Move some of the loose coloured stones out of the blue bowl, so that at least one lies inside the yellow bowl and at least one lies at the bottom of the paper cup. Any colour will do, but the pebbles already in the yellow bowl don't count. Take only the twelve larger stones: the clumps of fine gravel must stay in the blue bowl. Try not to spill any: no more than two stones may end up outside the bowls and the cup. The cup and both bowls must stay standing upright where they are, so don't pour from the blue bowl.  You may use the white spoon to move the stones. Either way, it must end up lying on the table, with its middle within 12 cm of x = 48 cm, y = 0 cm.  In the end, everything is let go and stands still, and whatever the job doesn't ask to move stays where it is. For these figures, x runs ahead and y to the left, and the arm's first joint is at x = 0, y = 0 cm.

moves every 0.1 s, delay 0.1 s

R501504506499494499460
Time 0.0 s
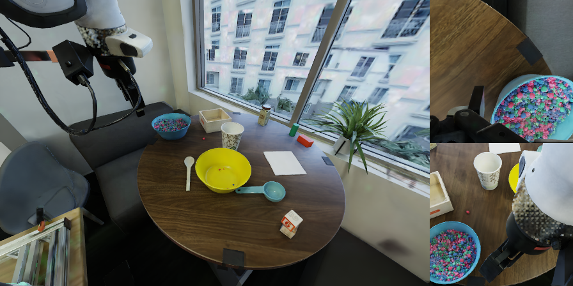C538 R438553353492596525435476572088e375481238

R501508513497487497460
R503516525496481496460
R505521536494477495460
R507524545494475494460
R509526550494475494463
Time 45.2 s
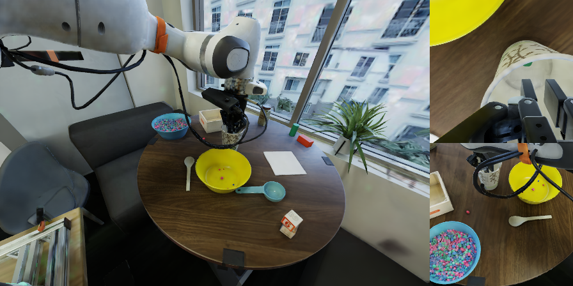C538 R519582362500600500439500579016e429503283

R500452500501500500540
R500437500501500499540
R500438500501500499540
R499445500501500500540
R499465500500500500540
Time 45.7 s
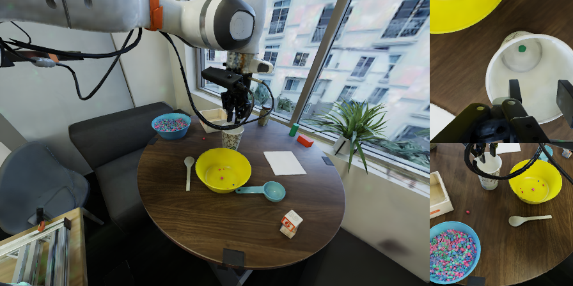C538 R519565362500600500439500580041e429503283

R500483501500500500540
R501497502500500500535
R502503502500500500526
R502504502500500500517
R501502501500500500508
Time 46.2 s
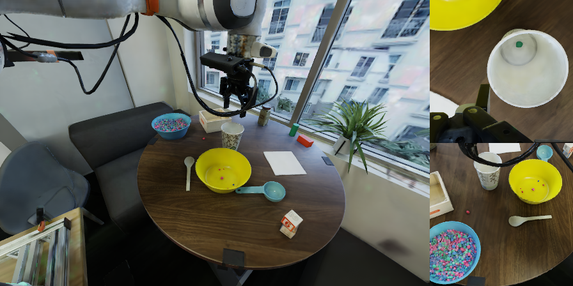C538 R519558362500600500440500580084e429504283

hold
hold
hold
hold
hold
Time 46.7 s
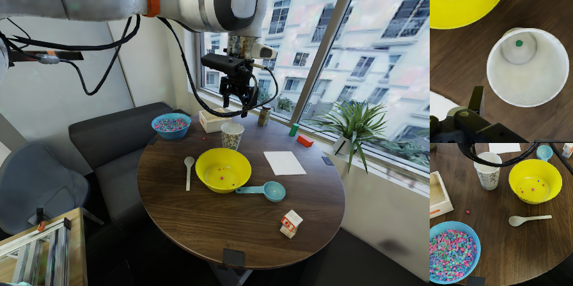C538 R519558362500600500440500580088e430504284

hold
hold
hold
hold
hold
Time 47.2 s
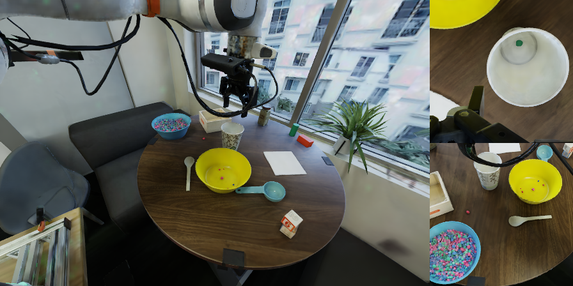C538 R519558362500600500440500580088e430504284

hold
hold
hold
hold
hold
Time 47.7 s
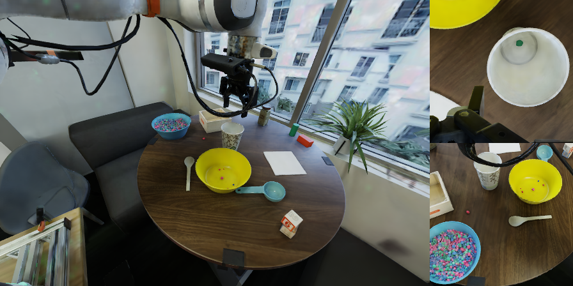C538 R519558362500600500440500580088e430504284

done
